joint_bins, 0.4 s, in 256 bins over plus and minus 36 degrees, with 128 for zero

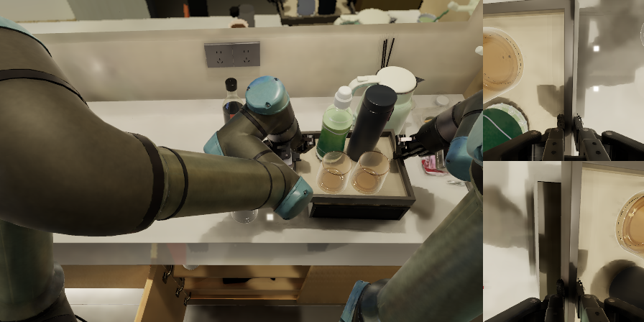R joints 57 -78 128 -146 -70 -29, 512 -371 150, 27 24 -93, 0 97 25, 14. L joints 40 -63 111 -159 -90 -47, 518 -95 147, 24 -26 -94, 6 97 -25, 13. Camera 2 2 864, 57 5 -82, 2 -100 -4

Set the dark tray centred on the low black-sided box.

123 132 127 127 128 122 1 124 133 124 127 129 125 1
